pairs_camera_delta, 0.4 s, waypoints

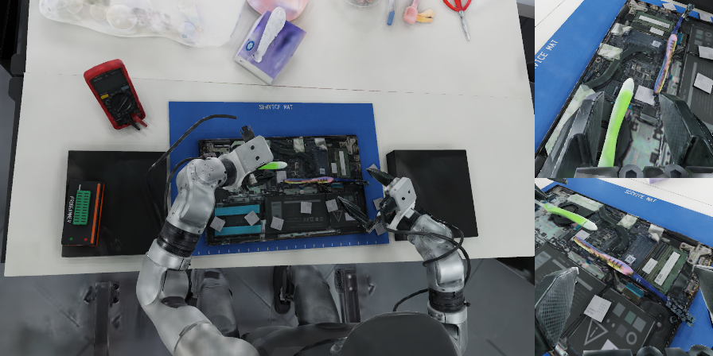R 179 16 832, -71 -55 44, 70 -62 36, 86. L 0 -27 811, 66 -16 73, 42 89 -18, 42. Camera 858, 19 -20 -96

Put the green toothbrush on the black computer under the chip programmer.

L: position x=-21 y=+3 z=+9 rotation rx=-7.6 ry=-24.3 rz=+16.7 grip=-1
